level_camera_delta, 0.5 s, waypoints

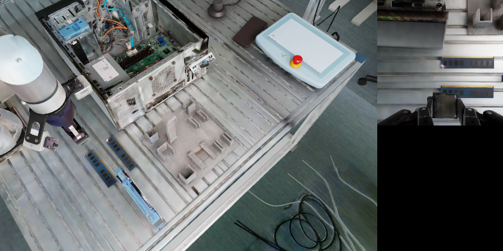R -301 653 316, 0 100 0, 66 0 -75, 37. Camera 770, -1 89 46, 100 2 0

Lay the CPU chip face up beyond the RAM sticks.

R457582535500500500463
